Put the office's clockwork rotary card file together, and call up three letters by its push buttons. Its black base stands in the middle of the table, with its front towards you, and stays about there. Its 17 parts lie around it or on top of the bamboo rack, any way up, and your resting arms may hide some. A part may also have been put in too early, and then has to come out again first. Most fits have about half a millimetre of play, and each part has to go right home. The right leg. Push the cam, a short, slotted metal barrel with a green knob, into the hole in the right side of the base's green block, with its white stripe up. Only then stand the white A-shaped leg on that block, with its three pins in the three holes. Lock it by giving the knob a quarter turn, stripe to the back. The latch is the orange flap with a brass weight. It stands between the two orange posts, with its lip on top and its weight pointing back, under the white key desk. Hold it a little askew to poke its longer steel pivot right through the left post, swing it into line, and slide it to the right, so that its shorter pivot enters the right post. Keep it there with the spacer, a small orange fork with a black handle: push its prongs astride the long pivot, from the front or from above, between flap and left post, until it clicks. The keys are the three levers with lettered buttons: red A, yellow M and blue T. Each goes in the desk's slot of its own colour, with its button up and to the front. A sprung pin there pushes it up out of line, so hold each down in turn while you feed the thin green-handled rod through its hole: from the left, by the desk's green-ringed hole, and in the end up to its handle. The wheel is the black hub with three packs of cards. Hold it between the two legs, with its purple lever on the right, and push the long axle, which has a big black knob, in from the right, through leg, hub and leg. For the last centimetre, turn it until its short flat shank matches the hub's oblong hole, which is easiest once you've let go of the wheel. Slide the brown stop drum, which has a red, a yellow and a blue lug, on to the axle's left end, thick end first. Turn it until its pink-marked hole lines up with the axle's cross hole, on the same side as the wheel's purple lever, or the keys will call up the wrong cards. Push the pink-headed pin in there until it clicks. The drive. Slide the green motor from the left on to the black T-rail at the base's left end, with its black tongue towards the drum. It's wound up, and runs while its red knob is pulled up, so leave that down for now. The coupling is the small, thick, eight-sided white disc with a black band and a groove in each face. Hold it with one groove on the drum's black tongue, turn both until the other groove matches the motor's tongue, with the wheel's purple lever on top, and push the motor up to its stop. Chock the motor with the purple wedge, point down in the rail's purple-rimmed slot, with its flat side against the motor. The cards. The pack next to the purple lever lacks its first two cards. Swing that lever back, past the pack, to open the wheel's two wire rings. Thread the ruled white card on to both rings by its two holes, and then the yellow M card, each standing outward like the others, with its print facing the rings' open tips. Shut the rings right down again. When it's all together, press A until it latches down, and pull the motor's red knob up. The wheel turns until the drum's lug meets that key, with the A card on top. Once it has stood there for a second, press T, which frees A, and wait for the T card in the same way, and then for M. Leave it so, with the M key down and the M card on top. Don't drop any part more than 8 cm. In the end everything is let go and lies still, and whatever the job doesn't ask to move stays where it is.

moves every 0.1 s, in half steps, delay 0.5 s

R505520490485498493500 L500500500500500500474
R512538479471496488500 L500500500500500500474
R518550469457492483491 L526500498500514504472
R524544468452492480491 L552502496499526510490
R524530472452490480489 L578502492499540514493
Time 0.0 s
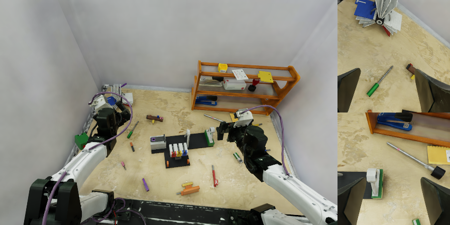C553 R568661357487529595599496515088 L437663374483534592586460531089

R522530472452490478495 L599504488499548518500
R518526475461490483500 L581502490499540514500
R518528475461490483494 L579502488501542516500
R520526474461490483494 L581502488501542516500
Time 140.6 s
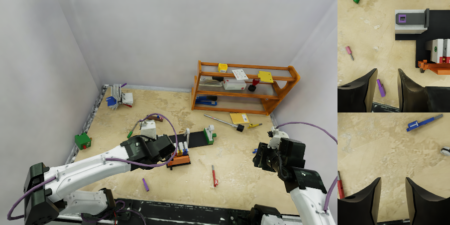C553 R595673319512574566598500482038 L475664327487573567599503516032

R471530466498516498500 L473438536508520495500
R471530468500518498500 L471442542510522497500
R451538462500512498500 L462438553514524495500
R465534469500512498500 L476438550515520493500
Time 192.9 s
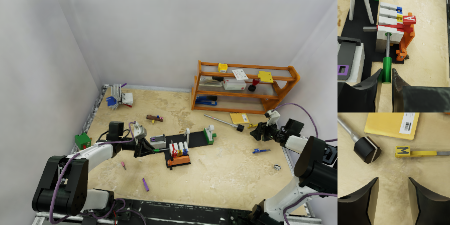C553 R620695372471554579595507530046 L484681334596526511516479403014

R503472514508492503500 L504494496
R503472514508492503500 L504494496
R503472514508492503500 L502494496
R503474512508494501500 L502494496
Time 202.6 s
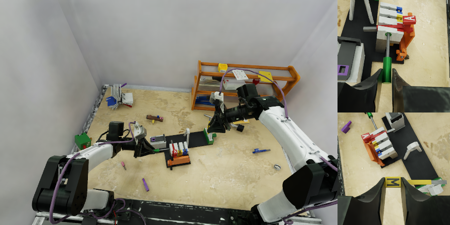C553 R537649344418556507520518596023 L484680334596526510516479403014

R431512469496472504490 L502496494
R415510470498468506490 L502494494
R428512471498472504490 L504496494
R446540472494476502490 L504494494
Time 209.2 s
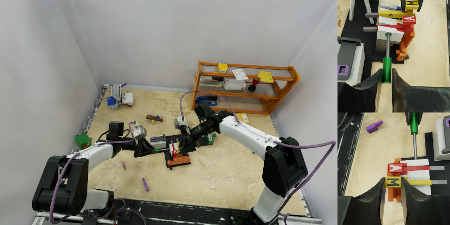C553 R511672330418551474485525596024 L484680334596526510516480403014

R500524500510498503490 L504496494
R500524500506498502490 L504494494
R500522500 L504494494
R500522500 L502494496
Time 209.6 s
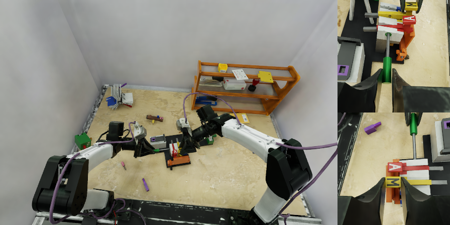C553 R511673330416548477484519597023 L484680334596526510516480403014

R500522500 L502494496
R500522502 L502496496
R500520502 L504494496
R500520502 L504494494
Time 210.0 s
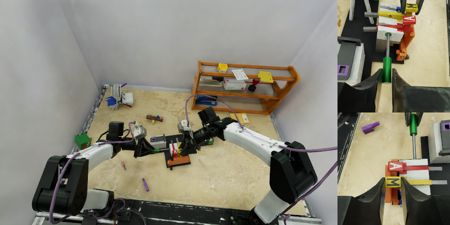C553 R511674329415548479483514598023 L484680334596526510516480403014

R500522502 L502496496
R500520502 L502494496
R500520502 L502496496
R500520502 L504494496
R500520502 L504496494
R500520502 L502496496
R500520502 L502496496
R500522502 L502494496
R498524502498498500490 L504496496
R498524502 L502496494
R498522500 L502494496
R498522500 L504496494
R500520500 L502496496
R500518500 L502494496
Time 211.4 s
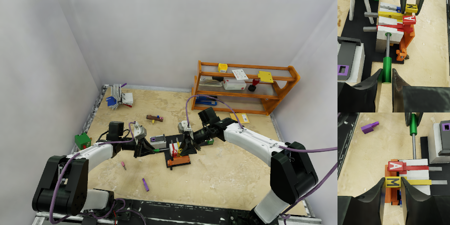C553 R511674329414547479483513598023 L484680334596526510516480403014

R500518500 L502494496
R500518500 L504494496
R500516500 L504494494
R500516500 L502494496
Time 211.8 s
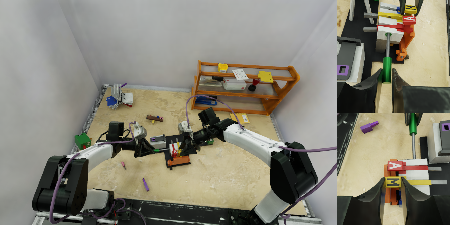C553 R511675329414547479483512598023 L484680334596526510516480403014

R500516500 L502496496
R500516500 L504494496
R500516500 L504494494
R500514500 L504496494
R500514500 L502496496
R500514498 L504494496
R500514498 L504494496
R500514498 L504494496
R500514498 L502496496
R500512498 L502496496
R500512498 L502494496
R500510498 L504494496
R500510498 L502496496
R500510498 L502496496
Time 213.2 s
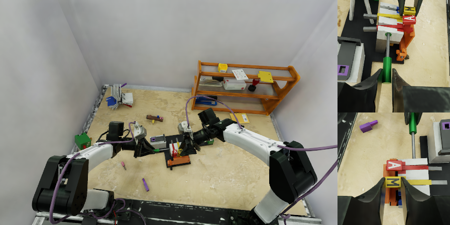C553 R511675330414547479483512598023 L484680334596526510516480403014

R500510498 L502496496
R500510498 L502494496
R500508498 L502494496
R500508498 L504496494
R500508498 L504494496
R500508498 L504494496
R500508498 L502494496
R500506498 L502496494
R500504496 L504496496
R500504498 L504494496
R500502496 L502494496
R500502496 L502496496
L502494496
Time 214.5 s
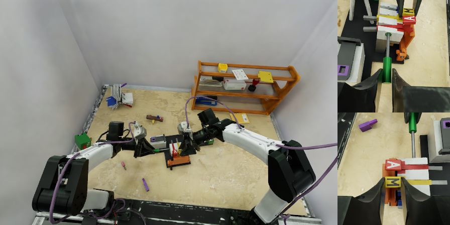C553 R511676330415547479483513598023 L484680334596526510516480403014

L504494496
L504494496
L504494496
L502496494
L506494498502502494490
L510492501503502492490
L514492503503502492490
L516494503505502492490
L520494504508504493490
L524494504510504493490
L526494504512506495490
L528494502514506495490
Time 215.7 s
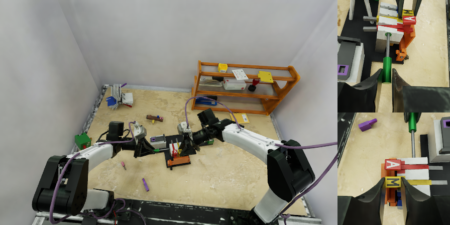C553 R511677330415548479483513598023 L484680334596526511517477404014

L524494500514506497490
L522494500514506497490
L520494500514506497490
L520494500514506497490
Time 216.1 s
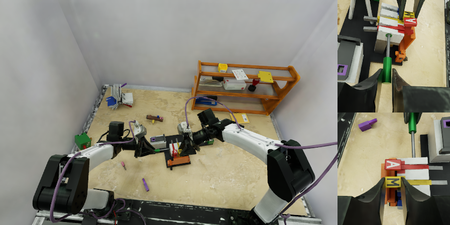C553 R511677330415548479483513598023 L485681334596525511518474405014

L520494500514506497490
L520494500514506497490
L520494500514506497490
L520494500514506499490
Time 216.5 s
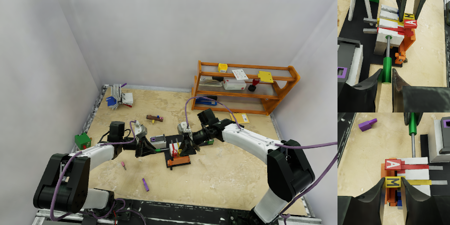C553 R511677330415548478483513598023 L486681335596524511517474405014

L520494500516506499490
L518494501516506499490
L520494500516506499490
L520494500516506499490
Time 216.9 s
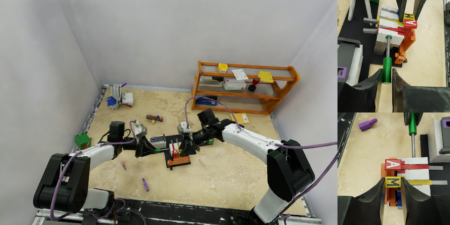C553 R511677330415547478483513598023 L486681335596524511518473405014

L520494500516506499490
L512496501516504497490
L504498500514502497490
L504498500516502497490
L504498500514502495490
L506496500516504495490
L510492497516506495490
L512490497514506495490
L514488497516508495490
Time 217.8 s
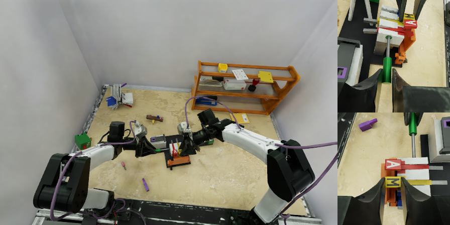C553 R511677330415547478483513598023 L486681335596524511517474405014

R500498500 L514488497516508495490
R500496500498500502490 L514488497516508495490
R500494502 L514488497516508495490
R500494502 L514490497516508495490
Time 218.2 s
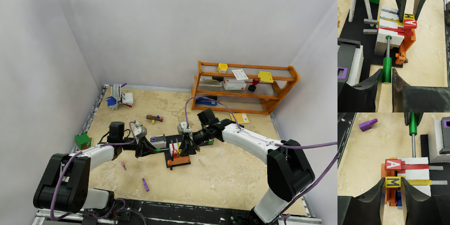C553 R511677330415547478483513598023 L486681335597523511517475405014

R500492502 L514490497516508495490
R500492502 L514488497516508495490
R500492500 L514488497516508495490
R500492498 L514490497516506495490
R500492498 L514490497516508495490
R500494496 L514490497516508495490
R500496498 L514488497516506495490
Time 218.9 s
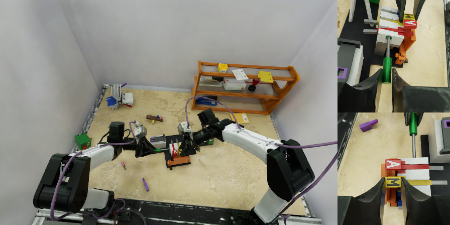C553 R511677330414547478482514597023 L486681335597523511517475405014

R500496498 L514490497514508495490
L514490497514508495490
R500498500 L514488497516508495490
L514490497514506495490
R500498502 L514490497514508495490
R500496502 L514490497514508495490
R500496502 L514488497516508495490
R500496502 L518490499514506495490
R500496500 L524490498514506495490
R500496500 L522490498514506495490
R500496500 L522490500516506495490
R500496500 L522490500516508497490
R500496500 L522490498516508497490
L520490498516508497490
